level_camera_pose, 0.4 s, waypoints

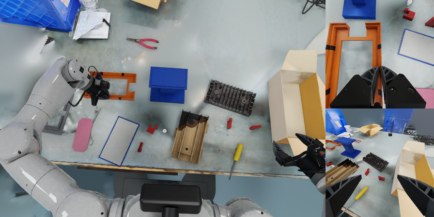R 449 796 134, -24 58 78, 95 -2 30, 89. L -258 969 371, 33 94 -4, -5 -2 -100, 10. Camera 1038, 0 95 31, 100 0 0
R612699283476558578595498530089 L435742343533594496495498400010

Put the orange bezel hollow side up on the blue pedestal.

L455706344538593500495502400000
